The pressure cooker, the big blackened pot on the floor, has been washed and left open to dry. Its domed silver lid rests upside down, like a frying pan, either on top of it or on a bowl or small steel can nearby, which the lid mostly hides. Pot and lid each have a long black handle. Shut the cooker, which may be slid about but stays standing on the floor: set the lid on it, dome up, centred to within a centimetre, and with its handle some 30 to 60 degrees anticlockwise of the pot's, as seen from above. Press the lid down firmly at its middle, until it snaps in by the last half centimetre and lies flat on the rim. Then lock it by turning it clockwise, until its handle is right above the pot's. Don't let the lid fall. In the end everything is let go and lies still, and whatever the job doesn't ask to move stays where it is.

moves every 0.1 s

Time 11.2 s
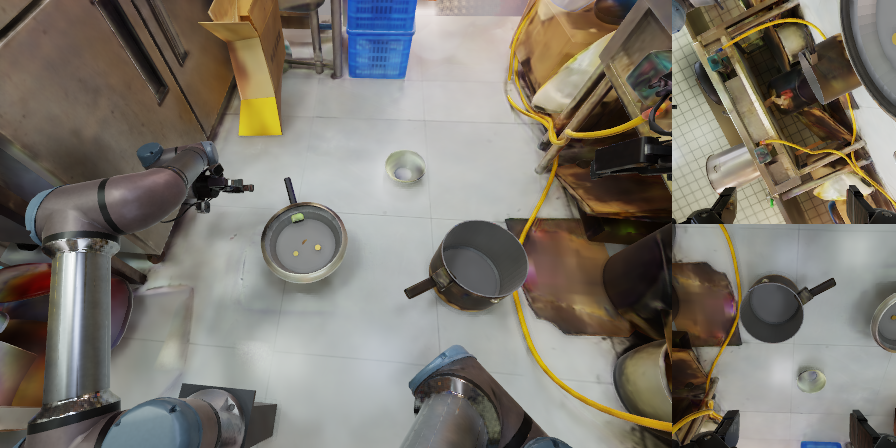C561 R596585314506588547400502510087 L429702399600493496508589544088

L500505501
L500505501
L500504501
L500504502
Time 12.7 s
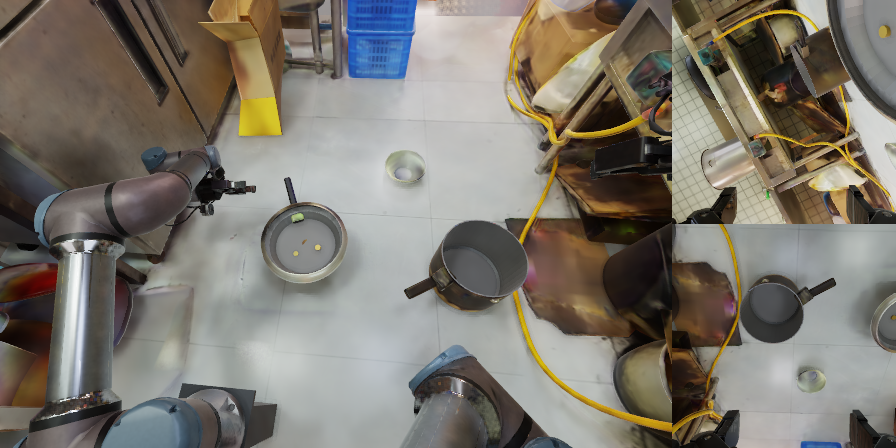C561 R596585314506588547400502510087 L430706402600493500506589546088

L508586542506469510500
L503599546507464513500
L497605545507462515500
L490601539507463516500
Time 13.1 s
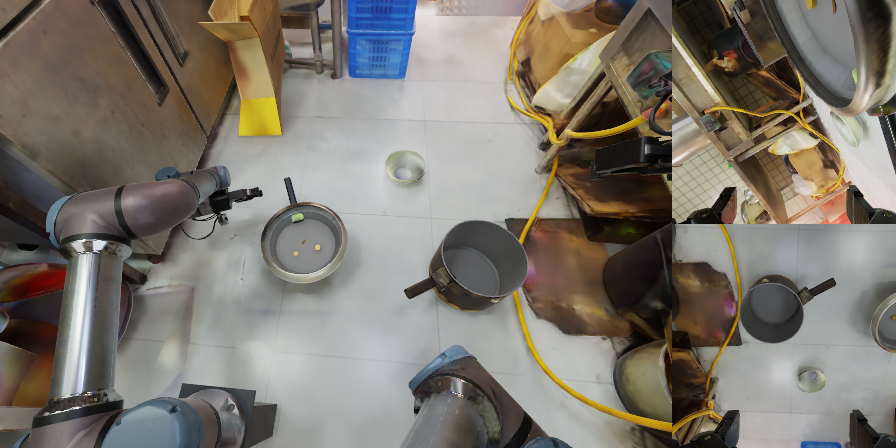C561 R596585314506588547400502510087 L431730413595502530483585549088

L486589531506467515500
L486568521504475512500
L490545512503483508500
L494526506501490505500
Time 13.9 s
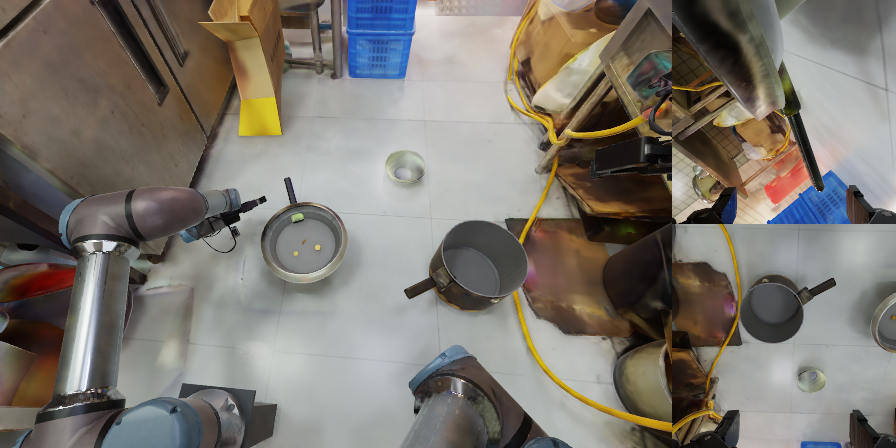C561 R596585314506588547400502510087 L428750420583511554460579545088

hold
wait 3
L502500502499500499500
L507502504497501496500
L516506508495502493500
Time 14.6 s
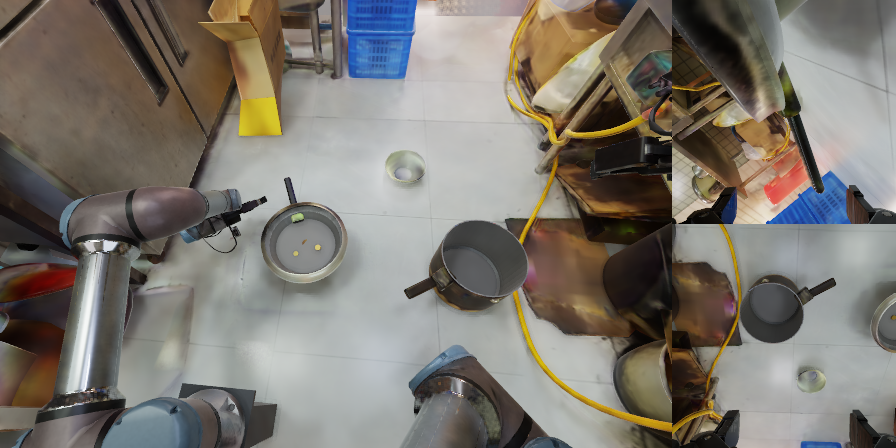C561 R596585314506588547400502510087 L428751420583511554460580545088

L526510512492504489500
L536513515489506486500
L544516516486508483500
L550518516484509482500
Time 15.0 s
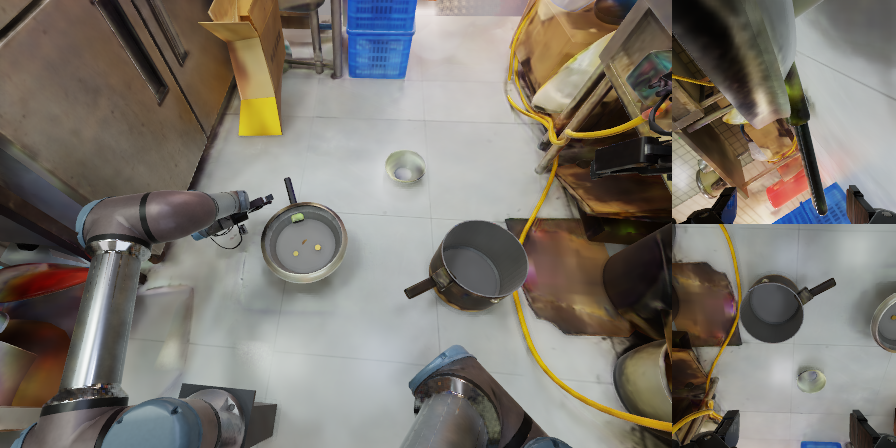C561 R596585314506588547400502510087 L436754423587506549471587539088

L553519514483510482500
L552519512482511483500
L549517509483511484500
L542514506485509487500
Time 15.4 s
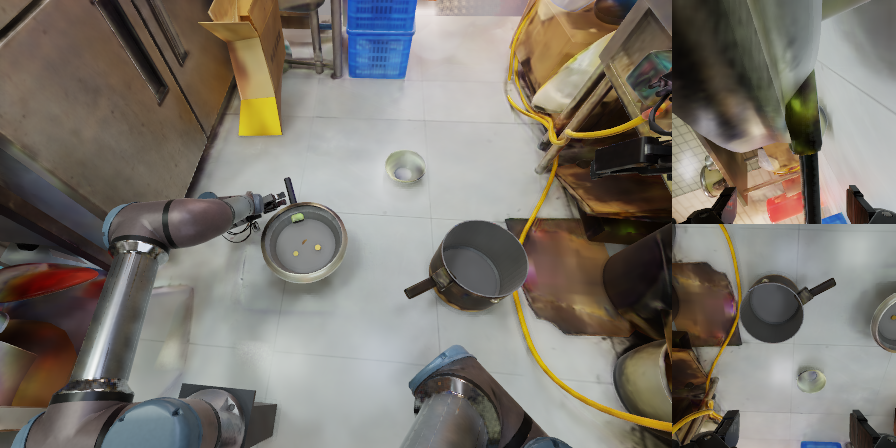C561 R596585314506588547400502510087 L448758426591500541487595528088

L532511504489507490500
L521507502493505494500
L512504501496503496500
L506502500498502498500
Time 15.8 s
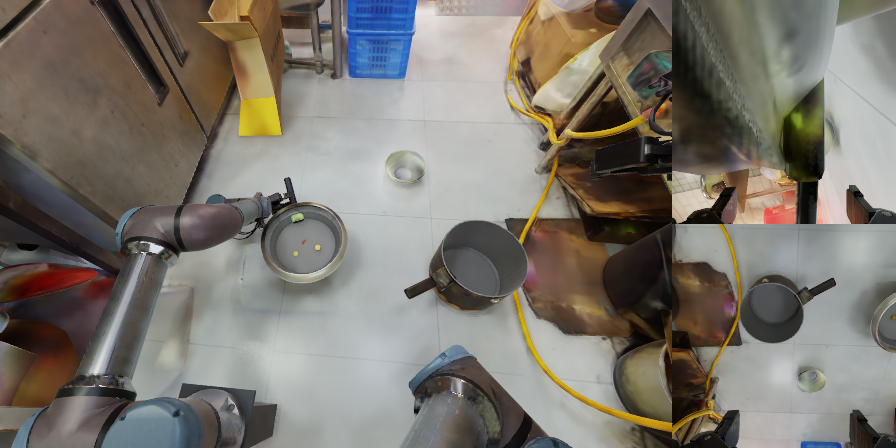C561 R596585314506588547400502510087 L455760427593497537495598521088

L503501500
hold
hold
hold
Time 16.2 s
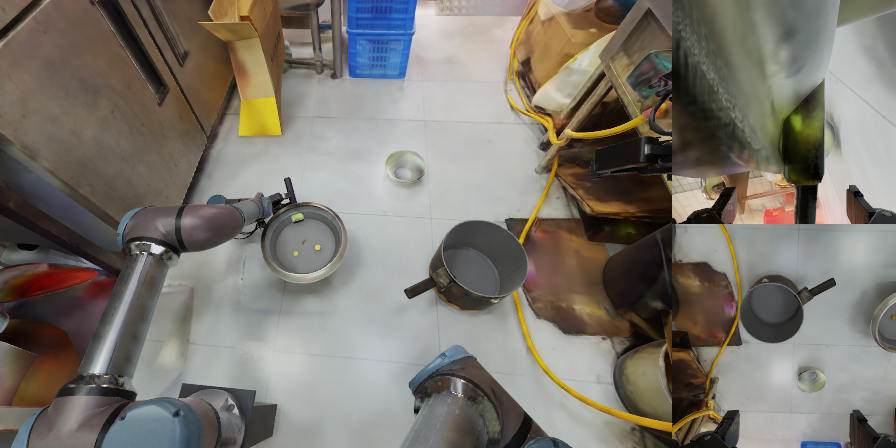C561 R596585314506588547400502510087 L455761426593497536495598520088

hold
hold
L500500500500500500460
L500500500500500500460
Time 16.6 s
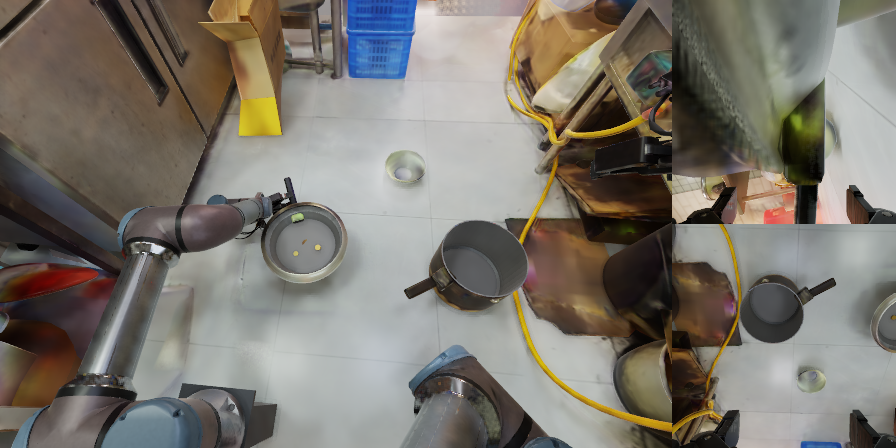C561 R596585314506588547400502510087 L455761427593497536495598520088

L500500500500500500460
hold
L500500500500500500460
L500500500500500500460
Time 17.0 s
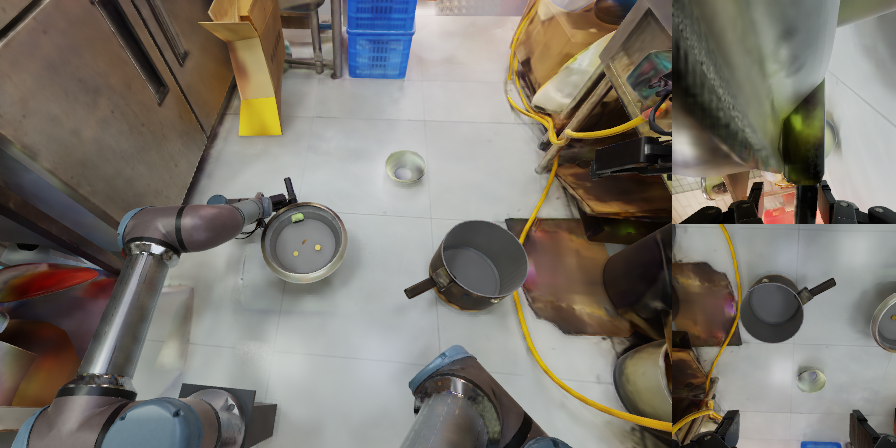C561 R596585314506588547400502510087 L455761427593497536495598520047

L500500500500500500460
L500500500500500500460
L500500500500500500466
L500500500500500500475
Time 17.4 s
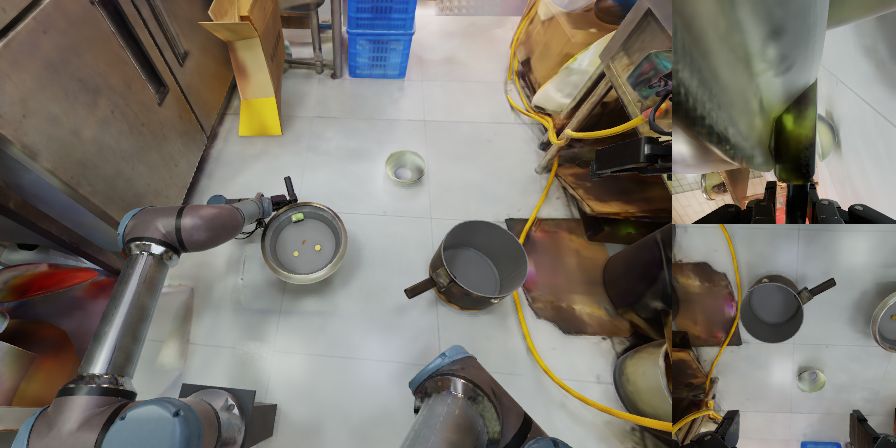C561 R596585314506588547400502510087 L455761426593497536495598520026

L500500500500500500475
L500500500500500500475
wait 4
L500496500
L500493500
L500484500
L500474502
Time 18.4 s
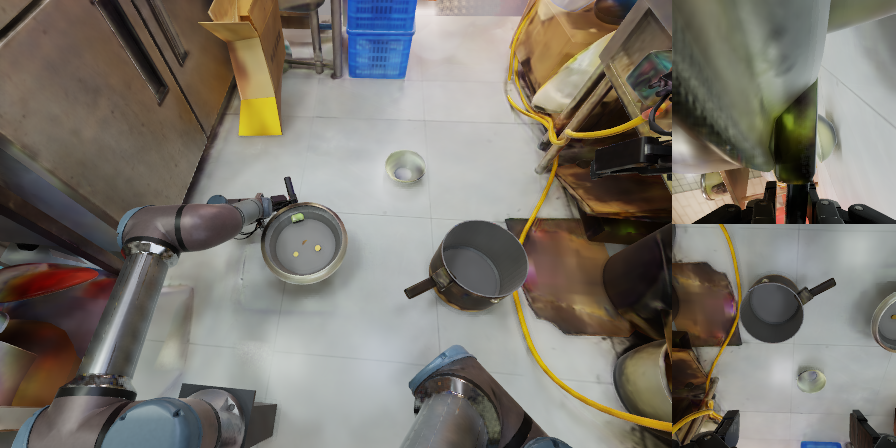C561 R596585314506588547400502510087 L455760426593497536495598520026

L501454501
L502437500
L509425496507499503490
L515418492514498505490
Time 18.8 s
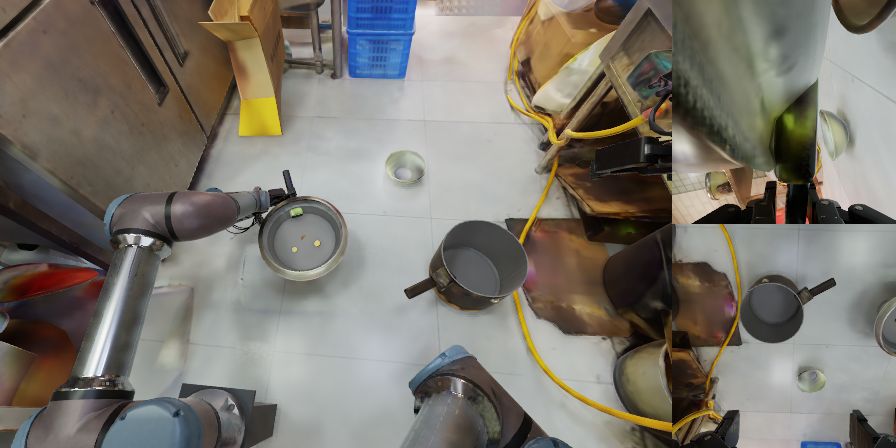C561 R596585314506588547400502510087 L456747426593497536495598521026

L523418487521497507490
L528419483526497508490
L532422481529497509490
L534424479531497510490
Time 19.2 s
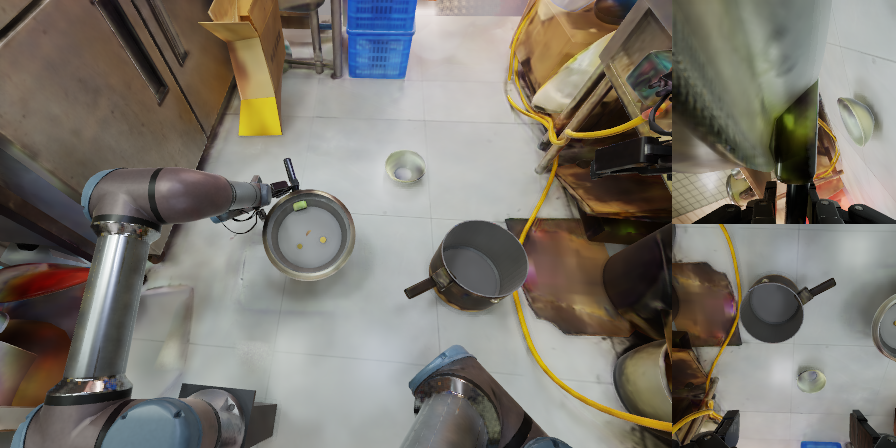C561 R596585314506588547400502510087 L461731423593496538489592537026

L536427478531497511490
L537429477531497511490
L538432476531497511490
L539434476531497511490
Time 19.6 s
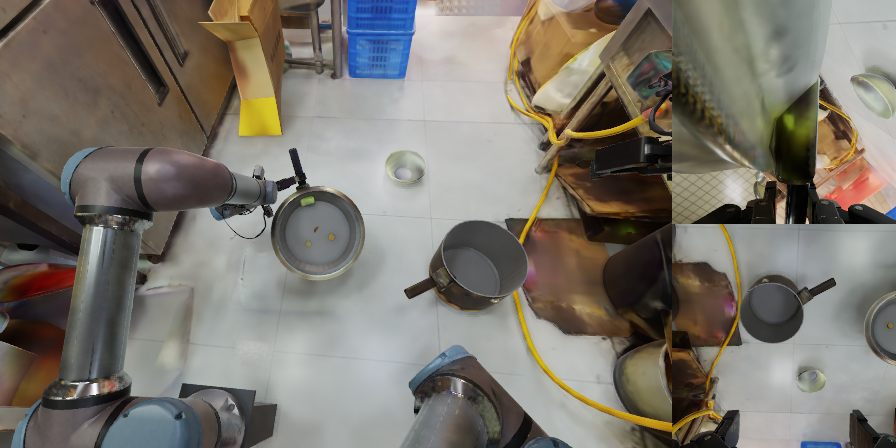C561 R596585314506588547400502510087 L470714417592494538481579559026

L539437476531497511490
L539439476531497511490
L539441476531497511490
L538443476531497512490
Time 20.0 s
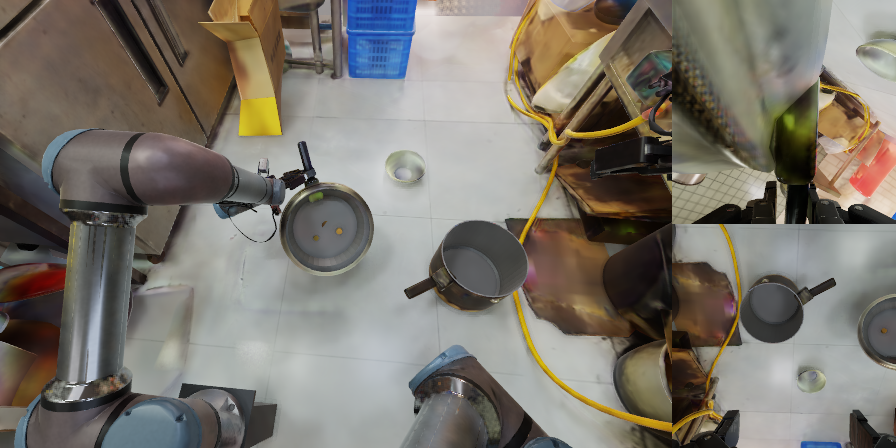C561 R596585314506588547400502510087 L479699411592492539473559576026

L537446476531497512490
L537447477531497512490
L536450477531497512490
L535452478531497512490
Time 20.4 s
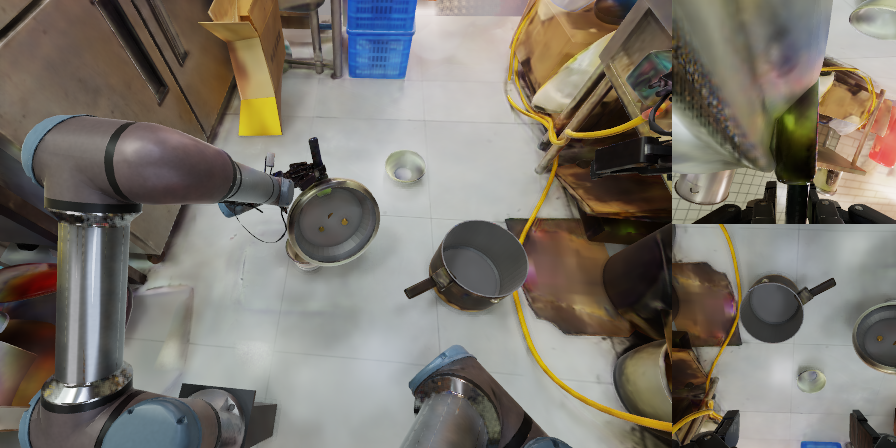C561 R596585314506588547400502510087 L488687406592491539467535588026

L534454479531497512490
L533456479530497512490
L531459480530497513490
L530460481530497513490
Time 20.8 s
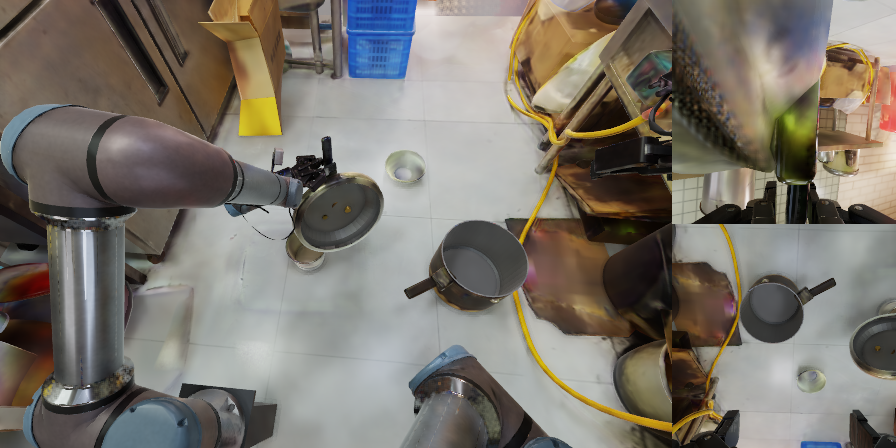C561 R596585314506588547400502510087 L497676400592490538462505592026

L529463482530497513490
L528464483530497513490
L527466484530497513490
L525468484530497514490
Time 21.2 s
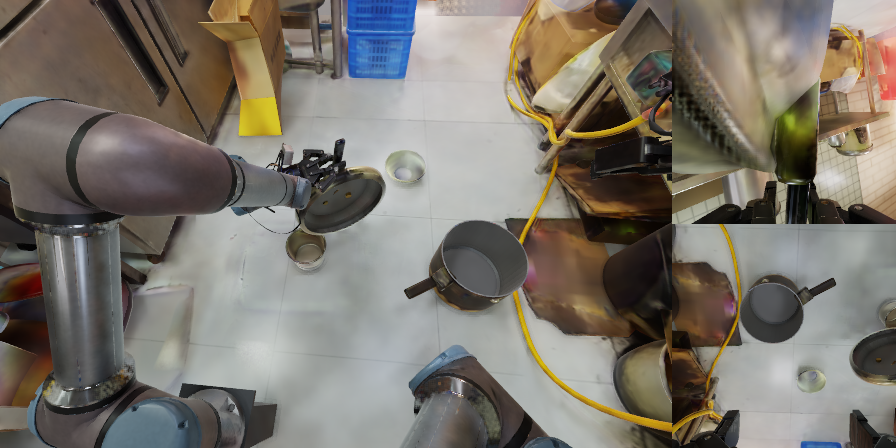C561 R596585314506588547400502510087 L503668396592491538461481590026

L524470485530497514490
L523471485530497514490
L521473487530497514490
L520474487530497514490
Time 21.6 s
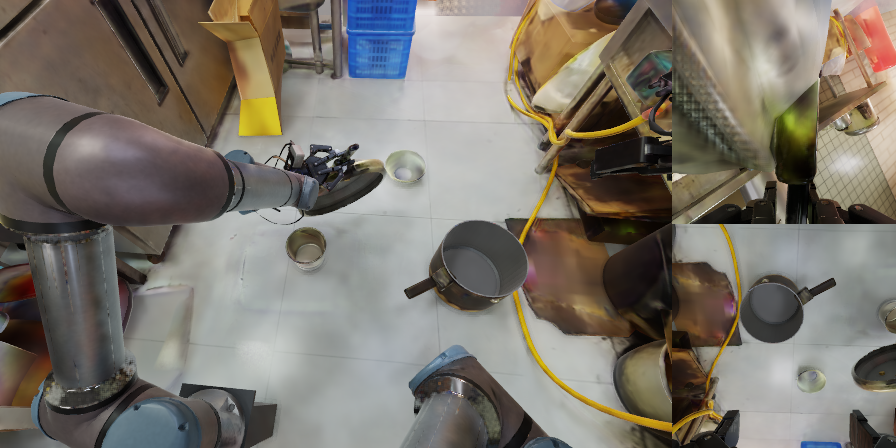C561 R596585314506588547400502510087 L509661392592492538463453580026

L518476488530497514490
L517478489530497514490
L513483492523497511490
L509488495516498508490
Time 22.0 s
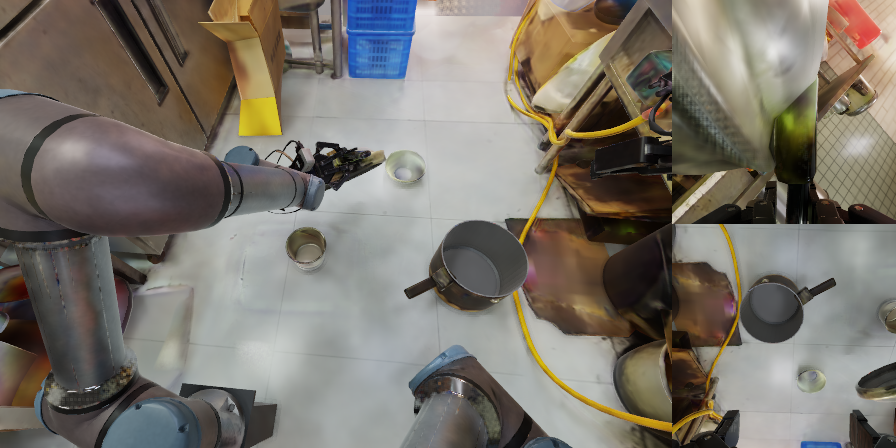C561 R596585314506588547400502510087 L513656389592493538467432565026

L505492497509499504490
L502495499505499502490
L501496499
L500497500
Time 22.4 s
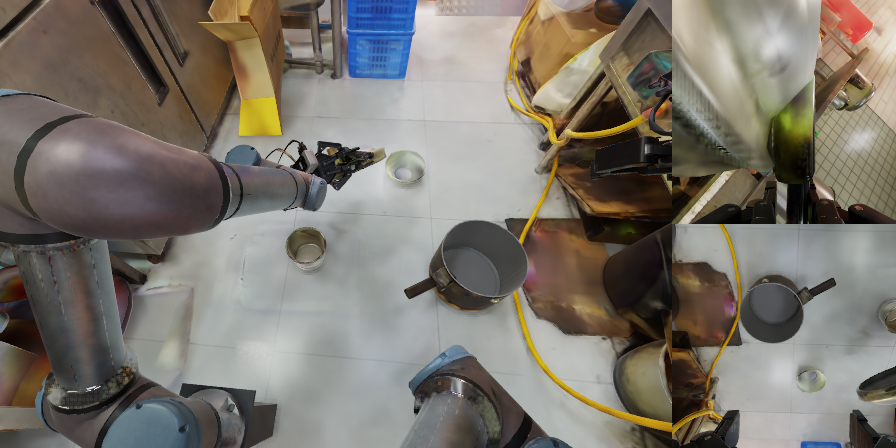C561 R596585314506588547400502510087 L514655389592493539469427561026

L500497500
L500497500
hold
hold
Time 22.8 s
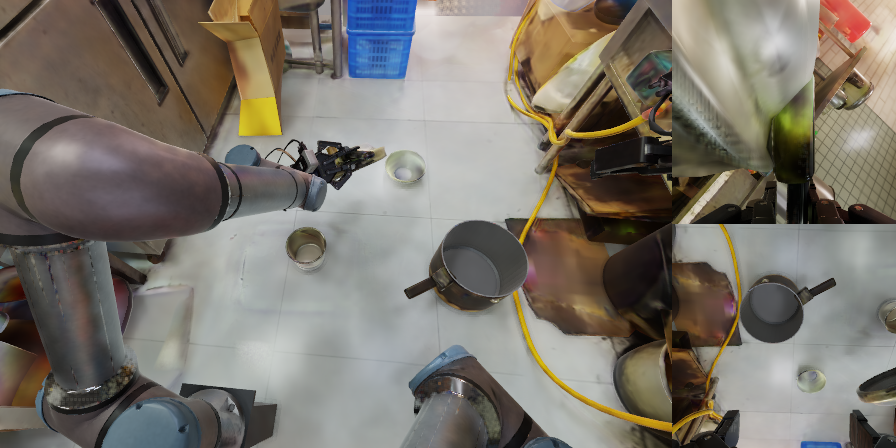C561 R596585314506588547400502510087 L514655389592493539469427560026

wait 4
L504503499501501501490
L517509496504503502490
L537519491508506504490
L561531483513510507490
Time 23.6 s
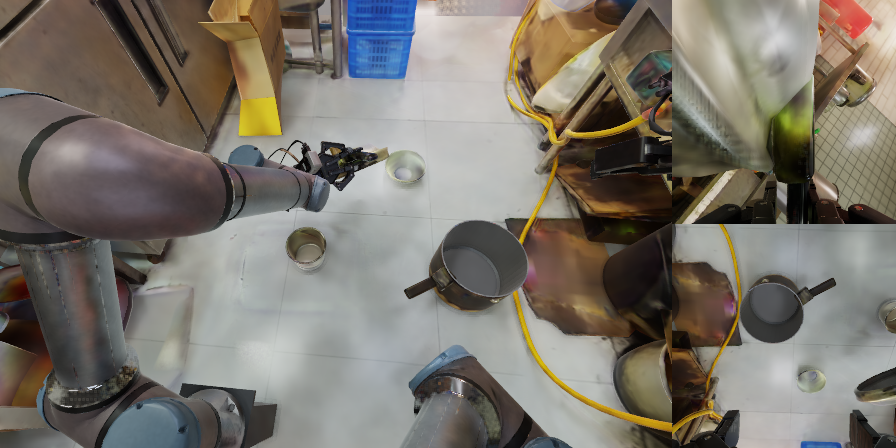C561 R596585314506588547400502510087 L516655388592493538470426560026

L584543473518513509490
L605555460524517510490
L587547465520514508490
L598555453524516508490
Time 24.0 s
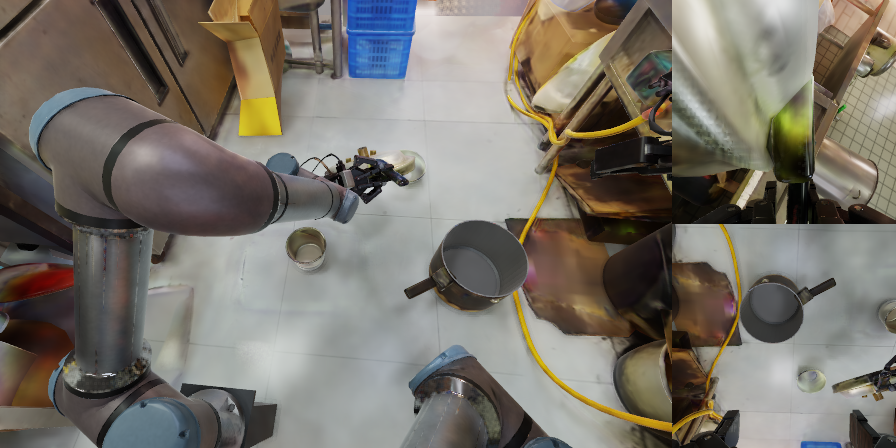C561 R596585314506588547400502510087 L539667380597495525483414549026

L608564440527518508490
L588553449522515506490
L599563433526518506490
L605571418529520505490
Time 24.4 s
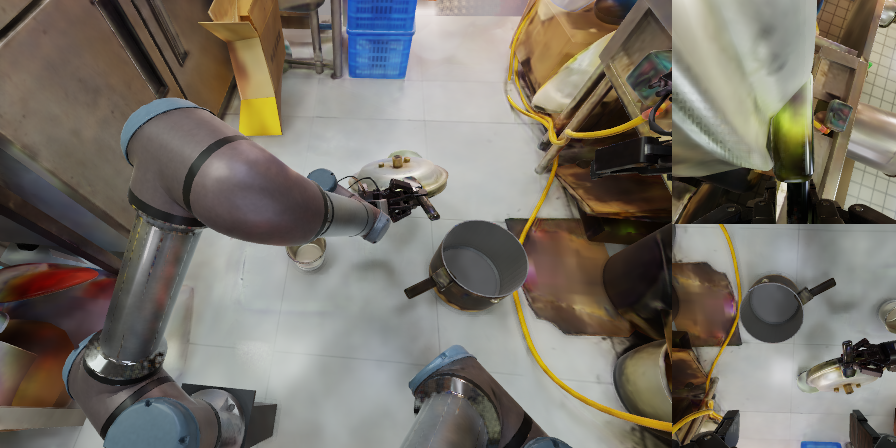C561 R596585314506588547400502510087 L562680367599497510494405532026

L584558431524517504490
L591567415528519503490
L565550436520514501490
L571559420524516500490
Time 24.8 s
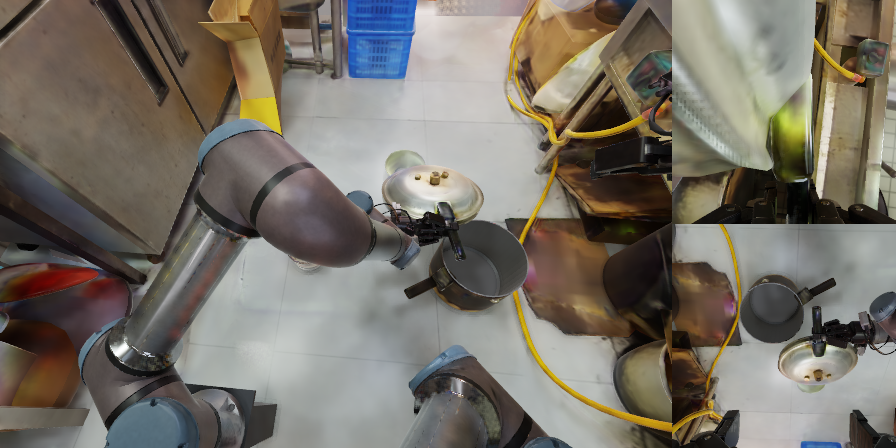C561 R596585314506588547400502510087 L583695348600499495499401512026

L573566407526518499490
L558555423522515499490
L559560412523516499490
L553560410523516498490
